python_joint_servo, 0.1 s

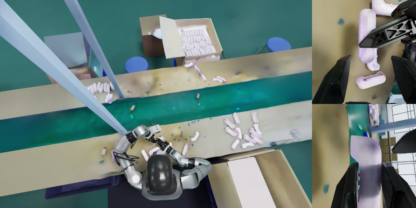R joints -33 -46 68 -36 -41 34 1, 242 16 93, 66 70 -26, 36 1 93, 23. L joints -100 48 -62 2 -76 88 -36, 242 36 138, -19 -40 -90, -87 -35 34, 51. Camera 76 15 1117, 40 0 -92, -4 -100 -2
right.servo_j([-0.572, -0.801, 1.193, -0.622, -0.723, 0.595, 0.019])
right.gripper.move(0.023)
left.servo_j([-1.742, 0.830, -1.076, 0.041, -1.327, 1.537, -0.628])
left.gripper.move(0.051)

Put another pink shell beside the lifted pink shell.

right.gripper.move(0.012)
left.servo_j([-1.753, 0.819, -1.215, 0.140, -1.189, 1.409, -0.889])
